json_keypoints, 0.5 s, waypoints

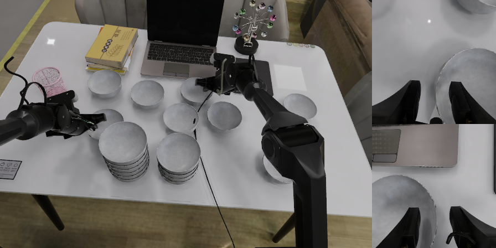R 575 -124 51, 49 19 -85, 8 -98 -17, 34. L 388 271 47, 45 -2 -90, 30 -94 17, 33. Camera -9 1 691, 56 -5 -83, 2 -100 7
{"right": {"points": [516.2, -146.4, 153.4, 572.6, -97.5, 55.8, 576.9, -150.3, 46.6]}, "left": {"points": [334.4, 272.9, 154.1, 395.8, 245.5, 51.2, 379.9, 295.7, 42.2]}}

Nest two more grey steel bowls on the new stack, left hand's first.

{"right": {"points": [516.0, -146.3, 151.5, 573.5, -114.0, 50.7, 575.1, -133.6, 47.3]}, "left": {"points": [334.6, 273.1, 154.6, 391.5, 260.5, 49.2, 385.6, 279.3, 45.7]}}
